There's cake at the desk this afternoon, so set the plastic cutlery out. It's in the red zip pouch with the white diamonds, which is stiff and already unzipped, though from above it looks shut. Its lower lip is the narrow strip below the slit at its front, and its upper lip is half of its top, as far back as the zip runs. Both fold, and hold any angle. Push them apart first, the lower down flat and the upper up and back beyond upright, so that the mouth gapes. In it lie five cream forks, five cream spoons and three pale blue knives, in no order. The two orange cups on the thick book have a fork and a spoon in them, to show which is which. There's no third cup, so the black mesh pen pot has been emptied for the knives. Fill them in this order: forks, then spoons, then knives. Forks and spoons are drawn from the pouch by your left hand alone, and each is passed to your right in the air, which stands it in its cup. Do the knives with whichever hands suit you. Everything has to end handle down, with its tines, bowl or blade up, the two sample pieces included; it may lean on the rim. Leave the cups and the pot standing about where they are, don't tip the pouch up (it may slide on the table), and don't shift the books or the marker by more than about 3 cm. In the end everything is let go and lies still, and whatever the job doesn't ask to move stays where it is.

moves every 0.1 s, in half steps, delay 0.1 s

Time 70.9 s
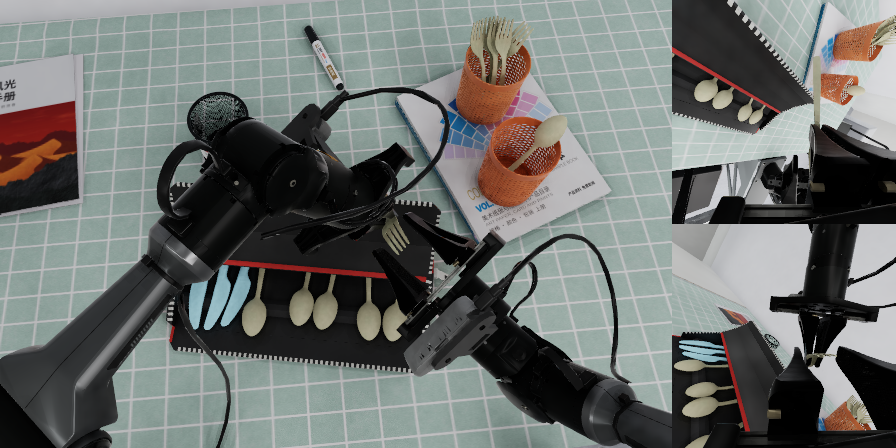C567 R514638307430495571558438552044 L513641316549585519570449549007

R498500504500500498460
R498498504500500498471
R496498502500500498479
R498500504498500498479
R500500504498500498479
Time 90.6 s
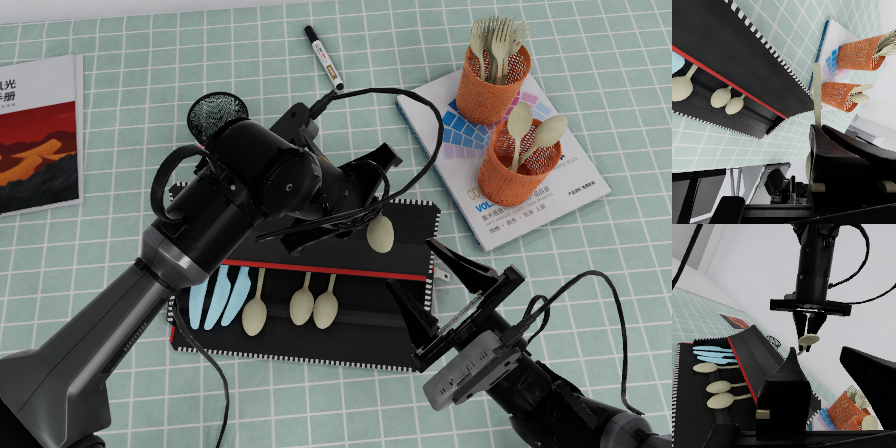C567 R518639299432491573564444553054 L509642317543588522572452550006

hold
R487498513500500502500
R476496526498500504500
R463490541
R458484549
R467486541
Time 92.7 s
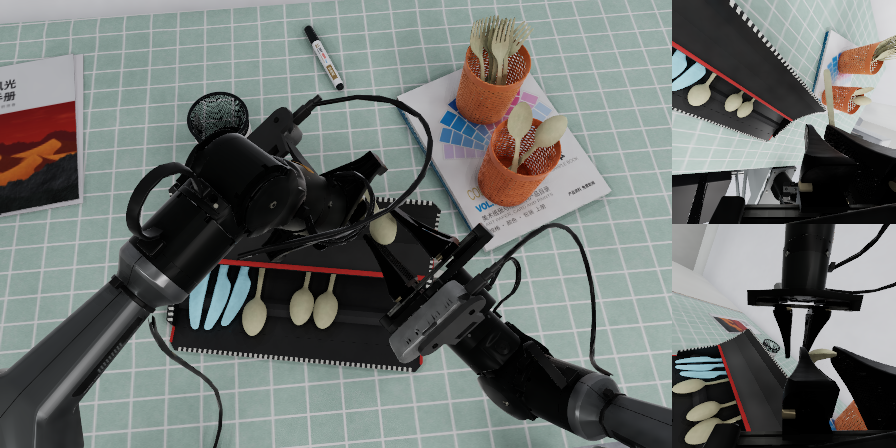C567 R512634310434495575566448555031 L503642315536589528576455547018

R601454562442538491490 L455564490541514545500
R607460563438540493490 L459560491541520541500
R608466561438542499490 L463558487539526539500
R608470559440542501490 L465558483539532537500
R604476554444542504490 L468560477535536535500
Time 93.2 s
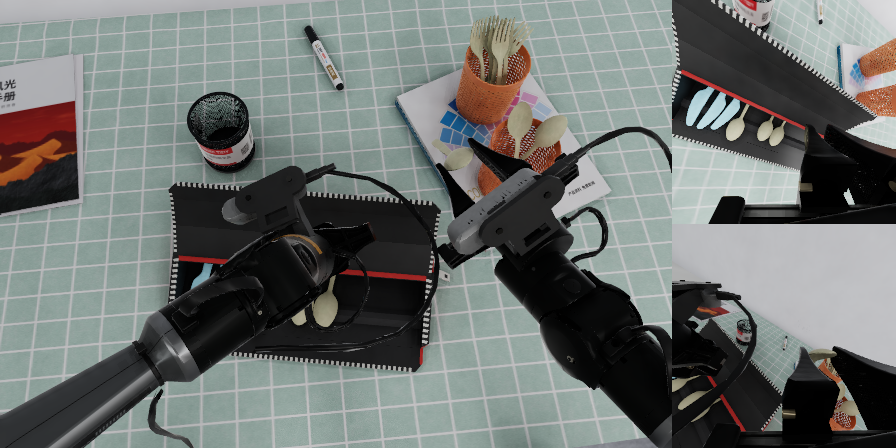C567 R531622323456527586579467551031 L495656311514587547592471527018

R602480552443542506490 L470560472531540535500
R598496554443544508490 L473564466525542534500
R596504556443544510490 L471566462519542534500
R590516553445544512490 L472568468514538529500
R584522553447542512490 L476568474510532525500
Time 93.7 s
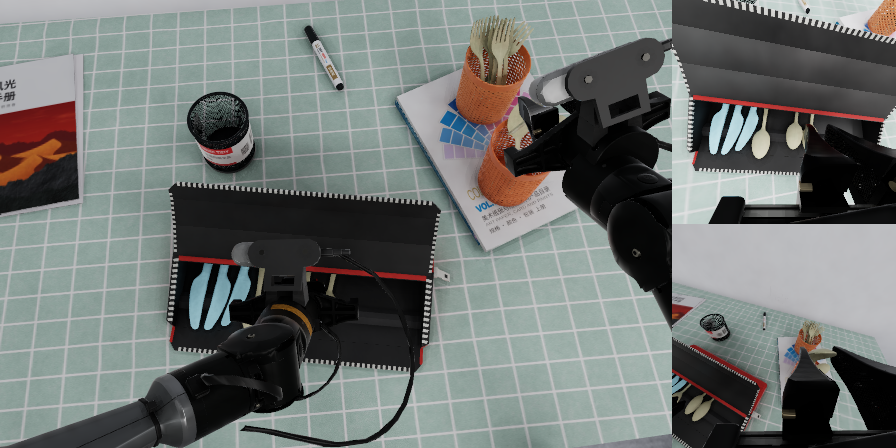C567 R551616335480556580594489531031 L489671303509581558600492496018

R569528544455536510490 L486562499507520517500
R557532539459530509490 L496558520503512510500
R540528525471522508490 L500548528502504506500
R529524516478516504490 L496538526
R518516505488508501490 L494520520
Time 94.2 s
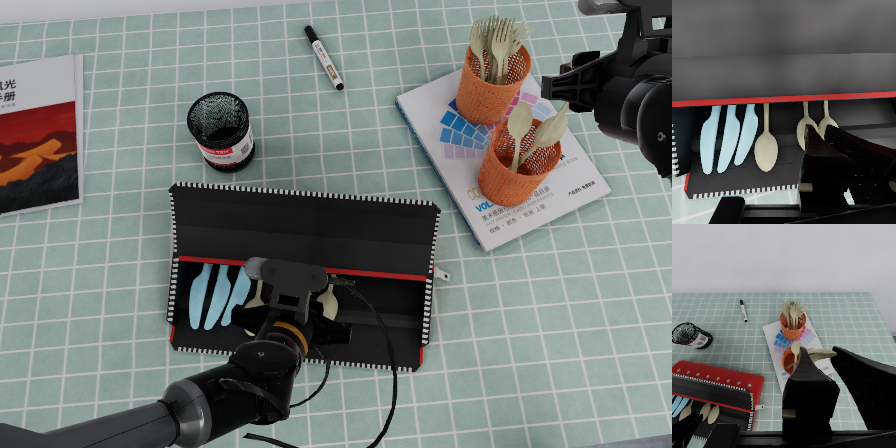C567 R562619345492575566599502510031 L488683303510581558599499484018

R510508501492504499490 L495508512
R508506497 L495502510
R506504496 L495500508
R506504496 L495500508
R506504496 L495500508
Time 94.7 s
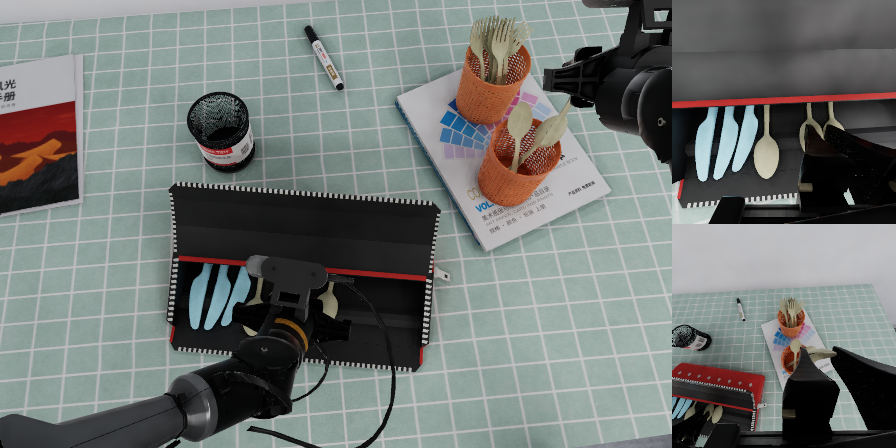C567 R562620345493577563600504507031 L488685304510581558599499484018

R506504496 L495500508
R504502498 L498500506
L498500504
hold
hold
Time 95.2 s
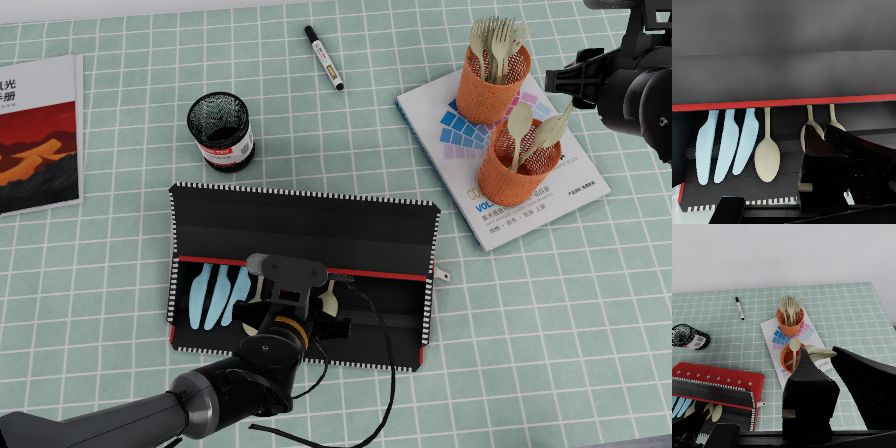C567 R563620345493578562600504506031 L487685305510580559599500484018

hold
R502520502 L503506514
R502538506496502502490 L506514529
R503574512494506504490 L509520537500502500500
R505600518494508504490 L511524539
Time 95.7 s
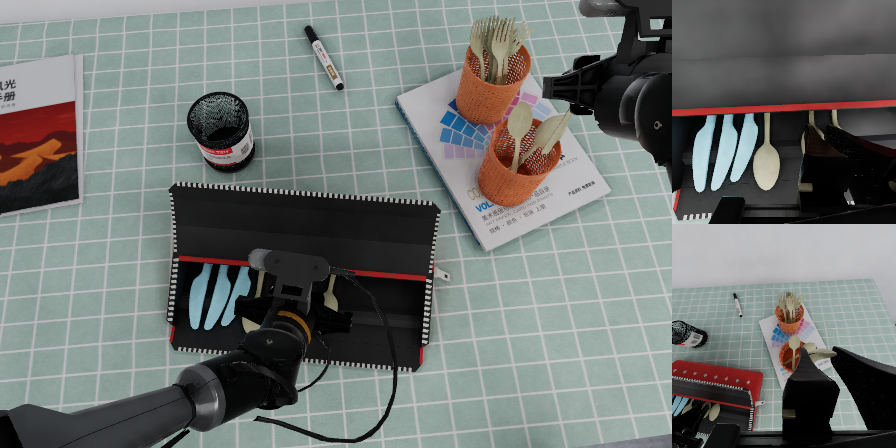C567 R563624345494579560600503506031 L488686308508580559599501485018

R504616520492508505490 L512524531500506500500
R504618522492510505490 L510520521500506500500
R502598520494510506490 L507516513
R501582518495508508490 L507512509
R501556512498506506490 L506506504
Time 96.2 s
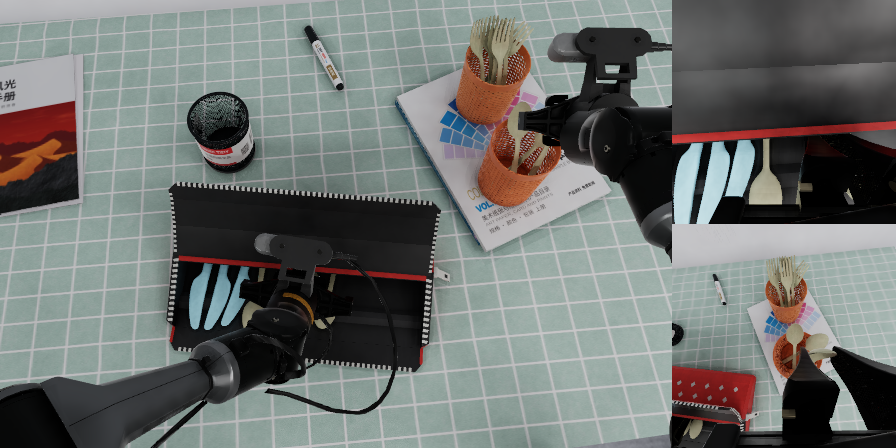C567 R565646348496584554600504502031 L488691314508580559599502484018

R499540510500506504490 L506502500
R497520508502504504516 L504500498500502498487
R498510506502504504516 L504500500500502498487
R498504504502502504513 L504500498500502498495
R496502502 L504500498
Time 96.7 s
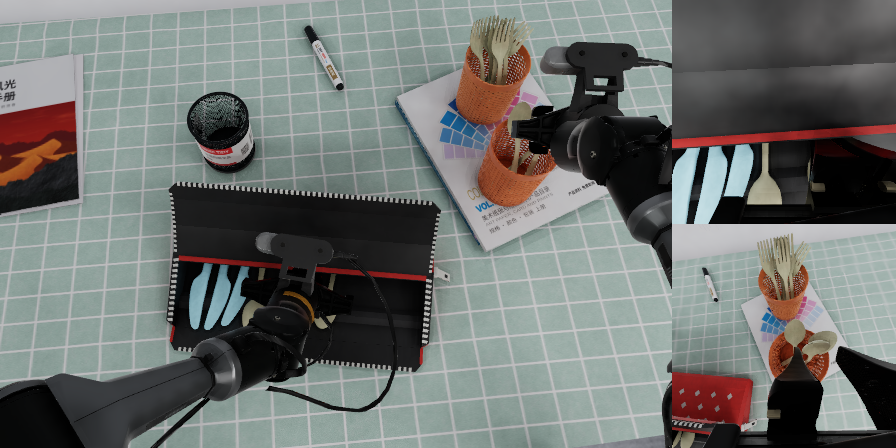C567 R565653349496585552600505500045 L488691314508580559599502484006

R496502502
R498502502
R498502502 L500500498500500500505
R499480490
R502458480
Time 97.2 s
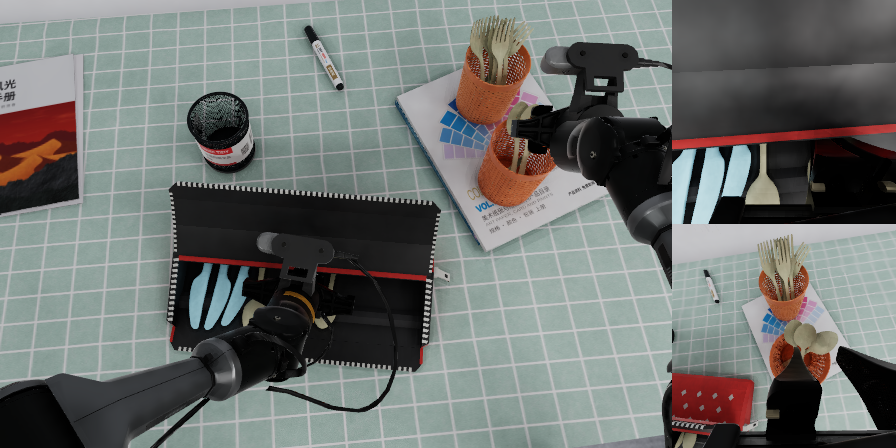C567 R565653349495585553600506499045 L489691314510580559599501483006

R497434456506496498509 L499492492492500501500
R493414437510492495509 L495484486482500503500
R476438424523480492505 L494474479474502504500
R460472417529468486500 L492468475469500506500
R446500419538458481500 L484460447465500507500
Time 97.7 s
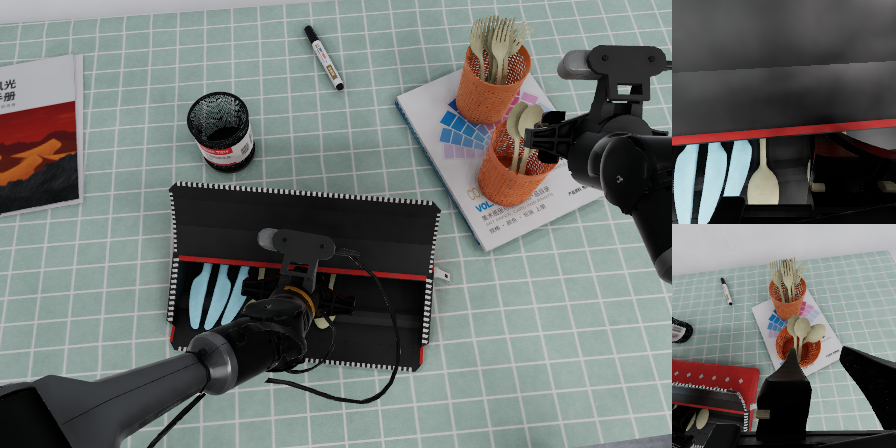C567 R563642339493580559600505505054 L489690312509586551598500482006

R437504429544456481500 L478458418459500509500
R433498434547456484500 L476448392459500509500
R431492436547456486500 L478440376461500507500
R429488438549458488500 L487410405472500504500
R429486440549458488500 L493386435480498500500
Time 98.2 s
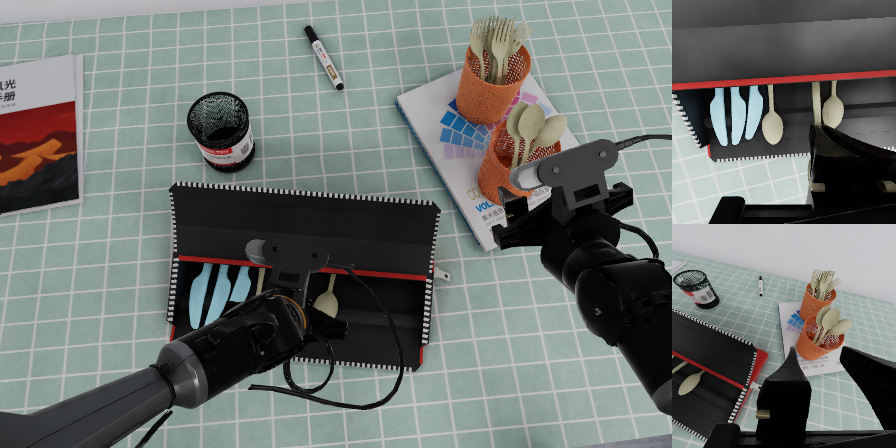C567 R552645323481563575593488534054 L485680295504596529599501483006

R428484442551458490500 L519382487489480487500
R428480442553458490500 L544386524494462471500
R426476442555458494500 L561398545495450461500
R426474442554456496500 L566406555495446457500
R428472442556458500500 L566420557492446455500
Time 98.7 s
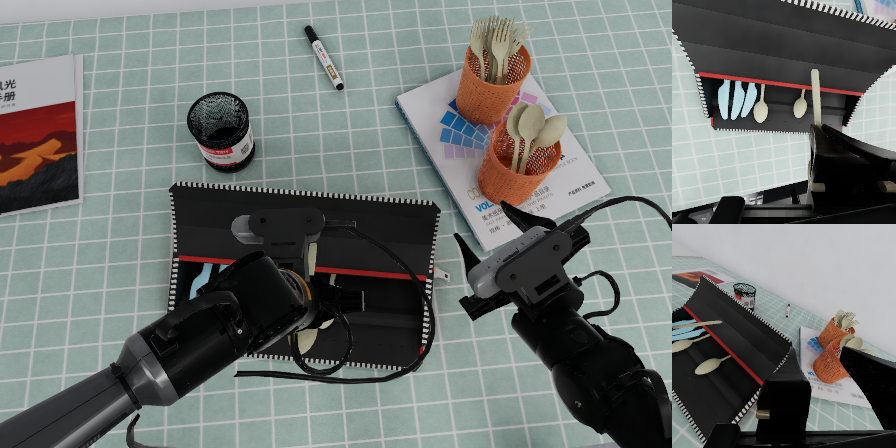C567 R538645312460538584580469552054 L492656297514595527599485502006

R428470442556460502500 L566426559490446455500
R432468444554464506500 L566440559488448453500
R438468449554470508500 L564452559488452453500
R449472458543476509500 L556470551489460459500
R459474467537482509500 L551482546491466463500
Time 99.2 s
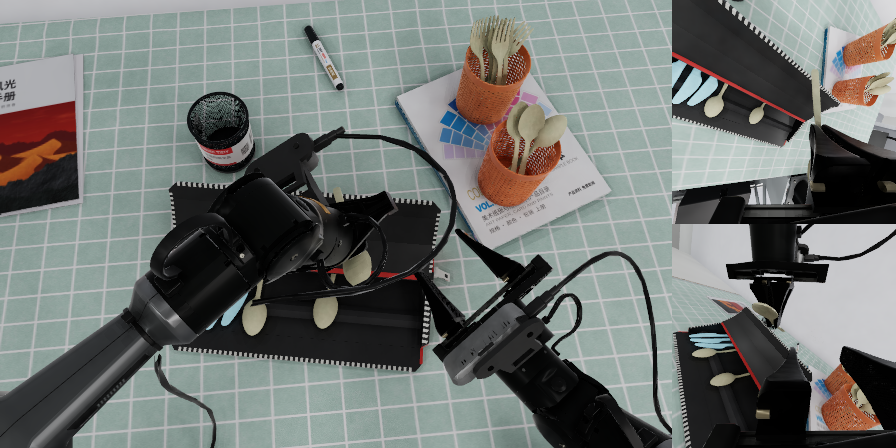C567 R525641302438506579567450556054 L504643311532589532582458538006

R472480478527488508500 L539490535494476471500
R479484482521492508500 L530494524496484478500
R487492489512494505500 L521494514497492486500
R493496491506496502500 L513492507499496490500
R496500496 L510492503500498494500
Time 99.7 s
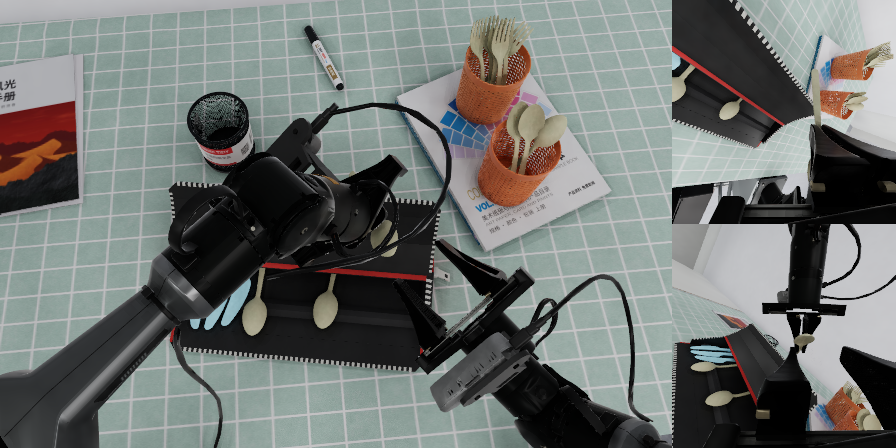C567 R520638299433490574565445552054 L510643317539586534569448551006

R496502496 L508492503
R496502496 L506492500
R494502496 L506492500
R496502498 L506494500
R496502498 L506496500
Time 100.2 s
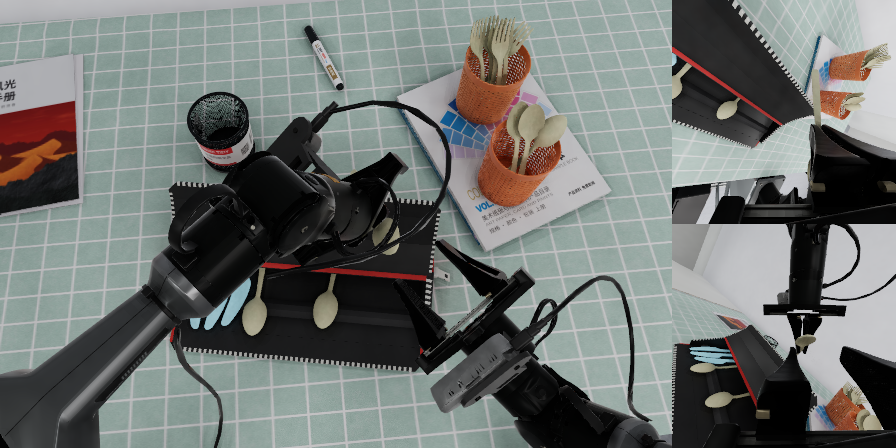C567 R520638299433490574565445552054 L511642318540585534568447551006

L504498498
hold
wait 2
R487498513 L500500498
R476496526500498498500
R463490539
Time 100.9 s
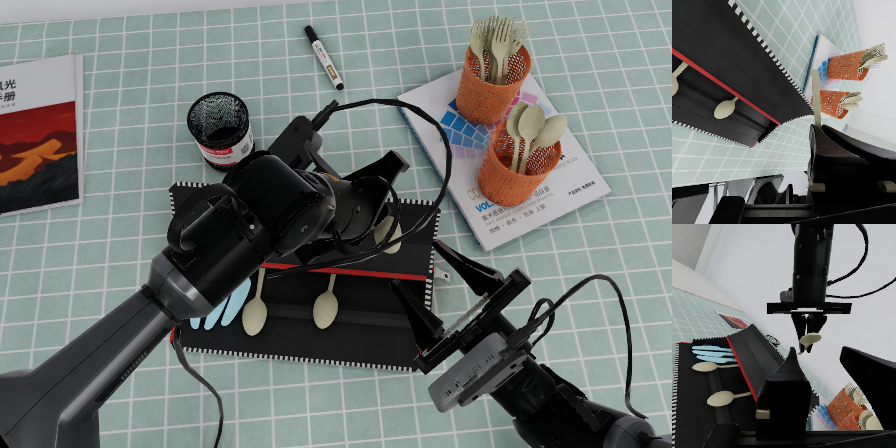C567 R519639299433491573564445553054 L511642318541584535567447551006

R458484547
R466486543
R475490534
R486494519
R493496511
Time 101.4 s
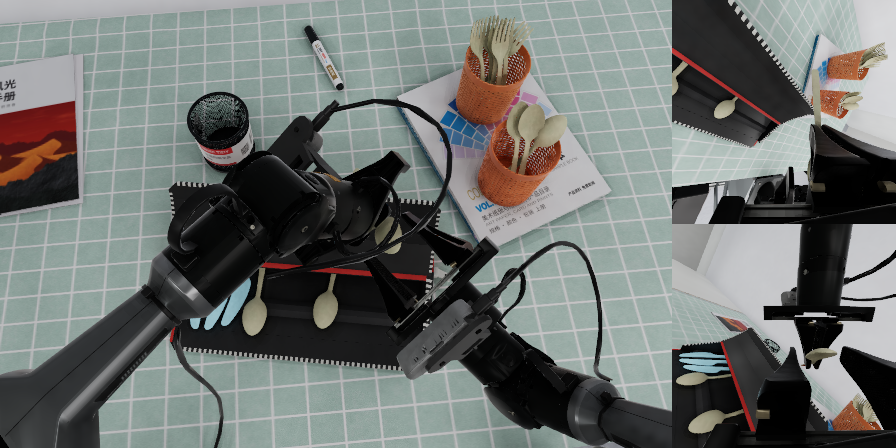C567 R512637306431490572564444553054 L511642318541584534567447551006

R497496508498500500460
R499496508498500500460
R500498506498500500460
R500500506498500500470
R500498504498500500470
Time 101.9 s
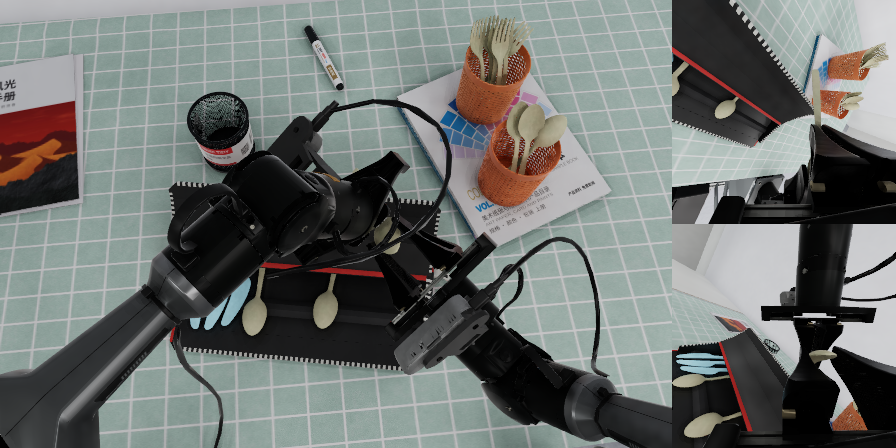C567 R512637307432490572564444553031 L511642318541585534567447551006

R500498504498500500470
R500500502 L487484491500500500514
L471470484500500500513
R515488509492506497490 L462492477509508517508
R529476518484510495490 L456526474515514533500
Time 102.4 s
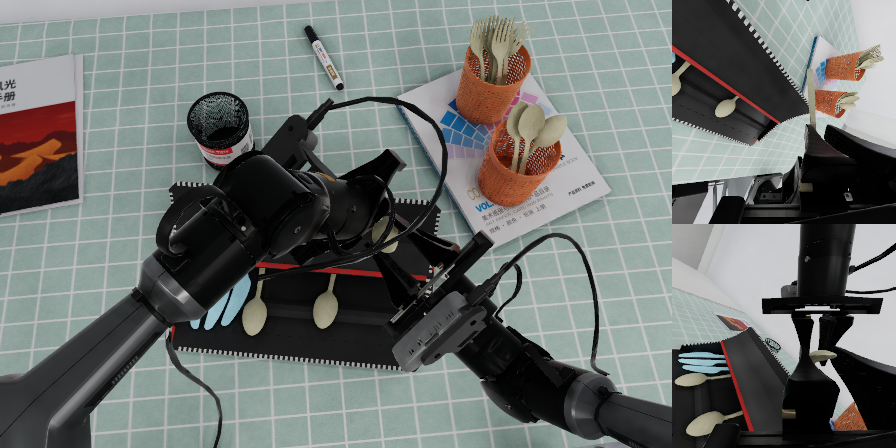C567 R511637307431492572563444554031 L510639317542584535567445551018

R555458536468522493490 L458560475520522548500
R574448550456530493490 L459574481524524554500
R588448559448536494490 L465570485528528552500
R595452562442540497490 L469566486528532550500
R595458562440542501490 L471562484528534546500
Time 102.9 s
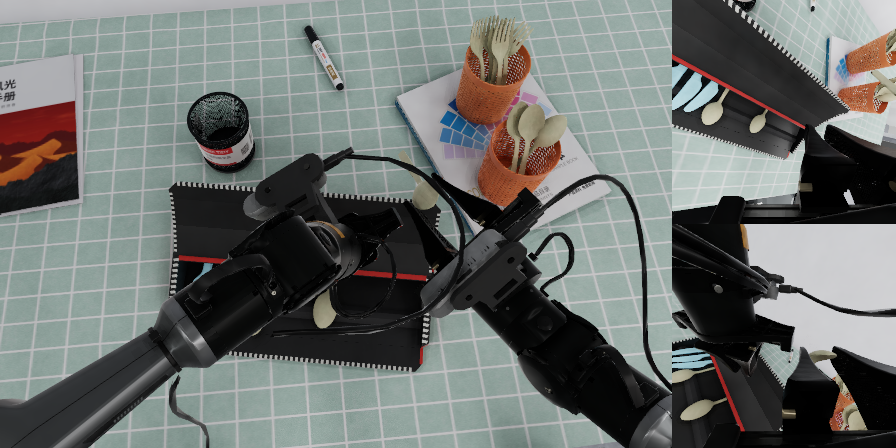C567 R523627316445514582569453555031 L504651310522589541587464533018

R594462560442542503490 L473560484526536546500
R590470557443540508490 L475560482527540544500
R586476555443540510490 L477560480525542544500
R578492556443538512490 L478564476521542544500
R574500558443540514490 L478564474517540543500
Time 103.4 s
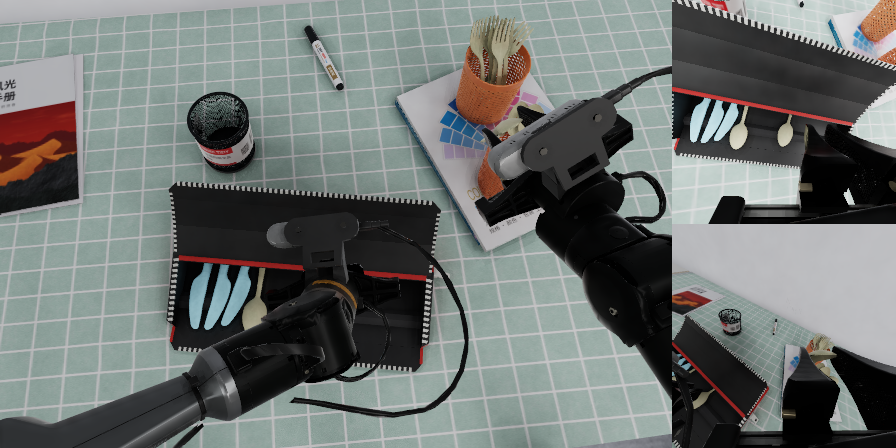C567 R542617328470546583586475545031 L500665304508586551599489504018

R568512558447538514490 L478568478513536539500
R562520557449538516490 L479574482509532535500
R548526550457532513490 L484574505506522525500
R535528543463526511490 L490570525505512514500
R522524530473518510490 L491554531503504508500
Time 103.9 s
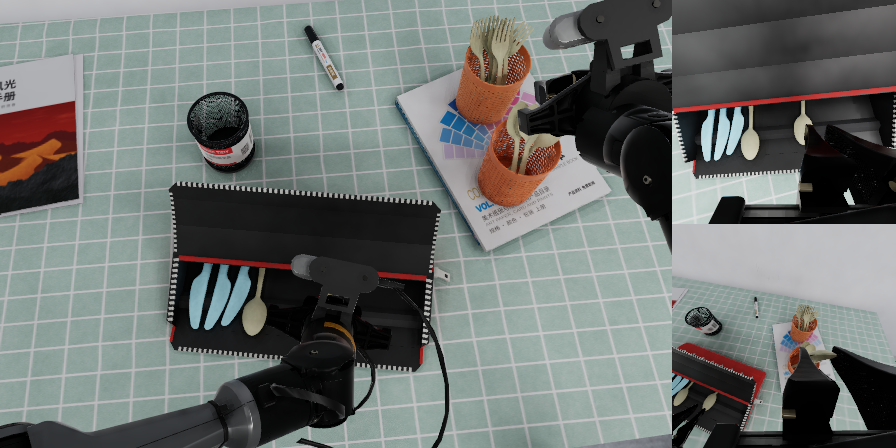C567 R555618340486571569597494525031 L498678300502583555598510481018

R514520523481512507490 L489542531
R505512512492506505490 L486524521
R499506508 L487514513
R498502504 L487508509
R498502504 L487506509
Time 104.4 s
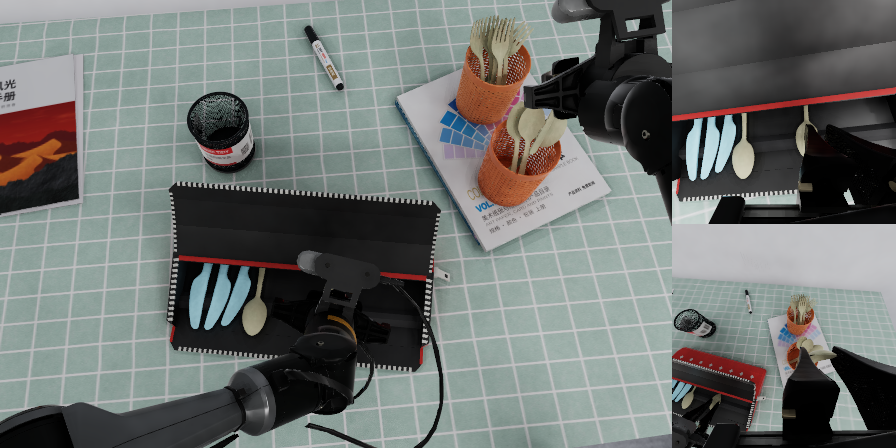C567 R557620343490578562598499518031 L498684304502583556597511480018

R498502504 L487506509
R496502504 L487506509
R496502504 L487506507
R496500504 L492504503
L494504502
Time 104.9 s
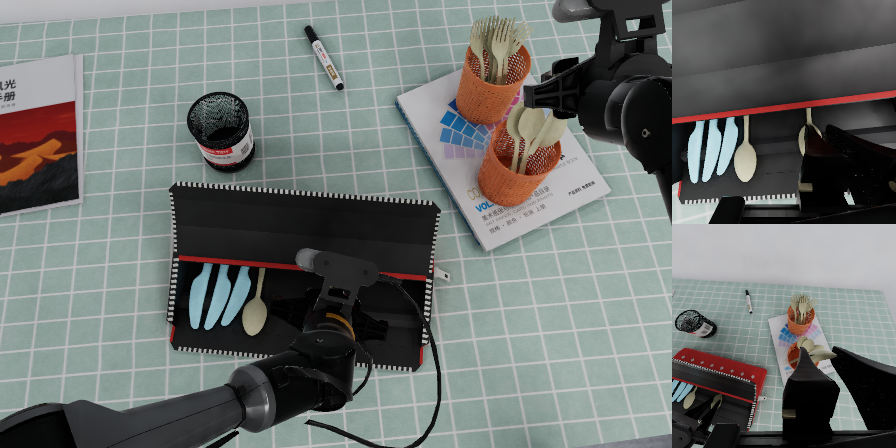C567 R557621343489578562598500518031 L497684305501583556597512480018

hold
hold
hold
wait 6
R500520502496500500490 L503506512
R498540504 L506512525
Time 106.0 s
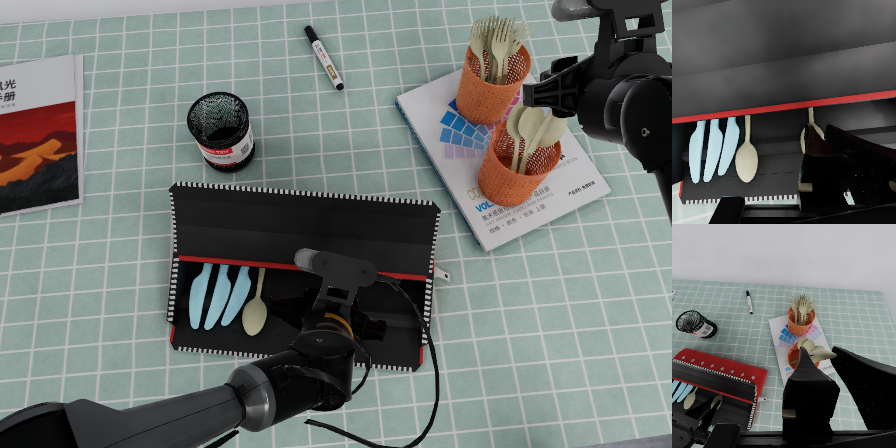C567 R557620344489578562598500518031 L496685305500583556597513480018

R495578508490500499490 L509518533
R493608511486500499490 L515516539500504498500
R493622513484500499490 L516512531502506498500
R493624513484500499490 L514510525502506498500
R493604511486500499490 L511506517
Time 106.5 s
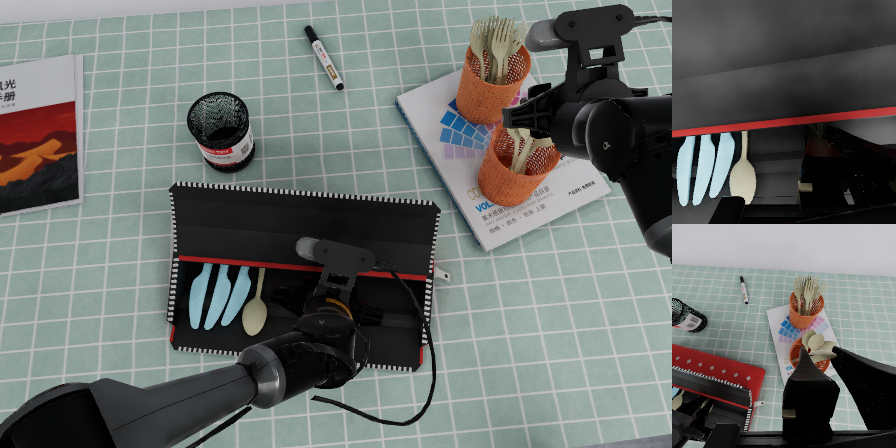C567 R556637346489582556598501518031 L496690310499583555597514481018

R495588508490500499490 L511502515
R496562504492498499490 L509500511
R498544502 L508498507
R500526500496498500516 L508498505500500498487
R502514496498500500516 L508498505500500498487
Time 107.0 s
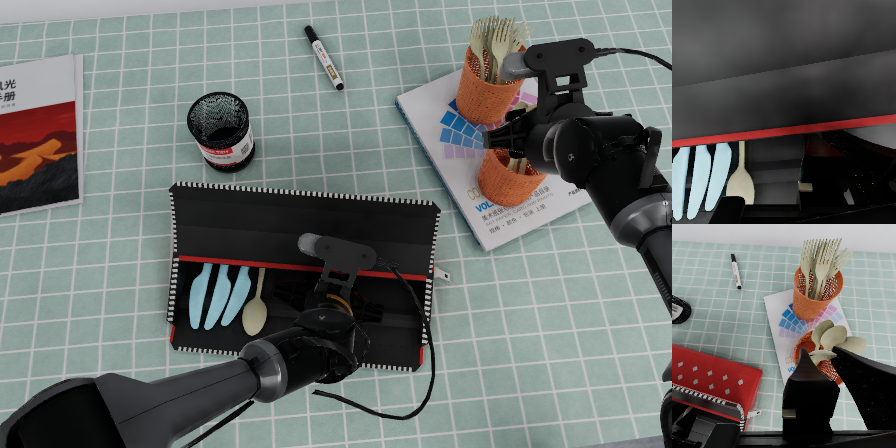C567 R555651348489585552598501519031 L496691311500583556597514479014

R502510494498502500513 L506498504500500498495
R502508494 L506498502
R502508494 L504498502
R502506494 L504498500
R502506496 L502498500500500498505
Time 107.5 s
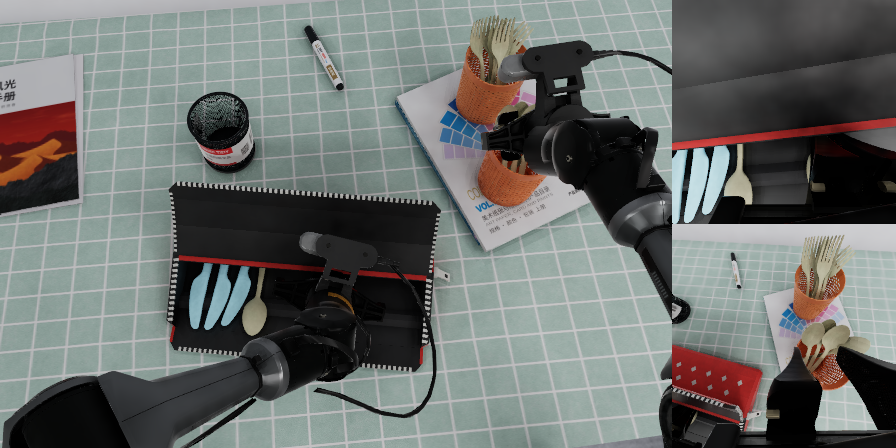C567 R555652348489585551598502519045 L497691312500583556597514479006

R503482488
R506460478
R503434458502496498509 L499490492492500501500
R503412442508492497509 L497482486482500503500
R487436431521482492505 L494472479473500506500
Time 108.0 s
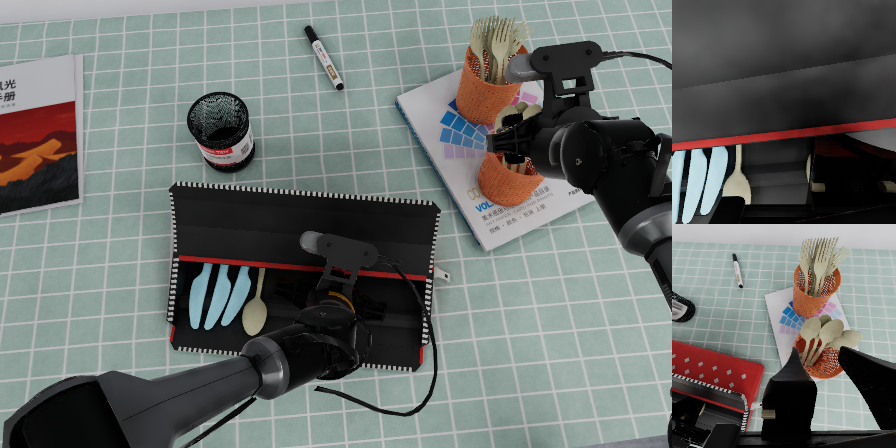C567 R555647344489585551598502518051 L498691312501584554597512479006

R474470426531472488500 L488466475469500510500
R458500426539464487500 L476458444465500511500
R451506432545460488500 L469454413459500513500
R445500435551458488500 L465442389461500511500
R443496437551460490500 L467430379463502509500
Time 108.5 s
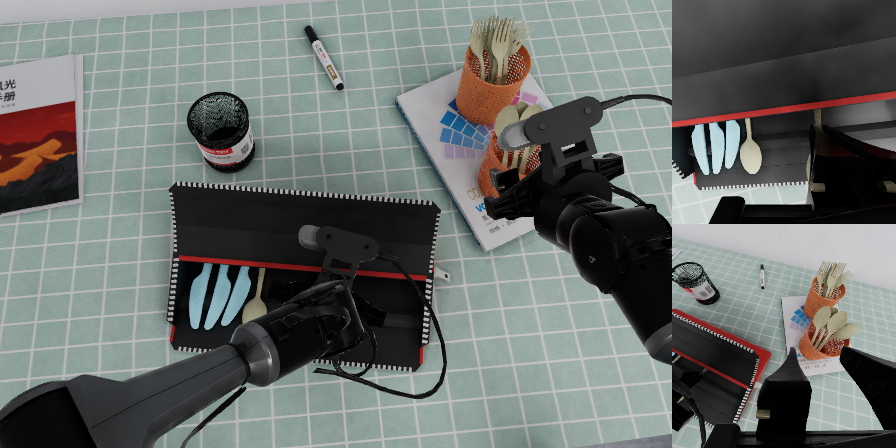C567 R550644328482573566593490536054 L495685302497594533596512476006

R441490439553462492500 L481404412474498502500
R440488441553462494500 L486386447482492499500
R438484441552462496500 L506392496491476483500
R438482441552462496500 L524406528496460470500
R438478441554462500500 L532418547497450462500
